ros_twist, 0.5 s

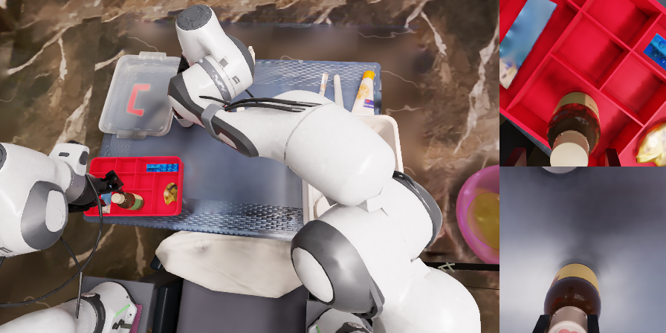R 633 54 126, 0 -1 -100, 100 -7 0, 27. L 322 328 159, 0 1 -100, 68 -73 -1, 55. Camera 264 -94 862, 24 6 -97, 9 -100 -4

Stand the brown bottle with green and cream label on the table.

right_twist: {linear: {x: 0.001, y: -0.001, z: 0.001}, angular: {x: 0.00, y: 0.00, z: 0.00}}
right_gripper: {position: 0.050}
left_twist: {linear: {x: 0.001, y: 0.000, z: -0.015}, angular: {x: 0.00, y: 0.00, z: 0.00}}
left_gripper: {position: 0.055}
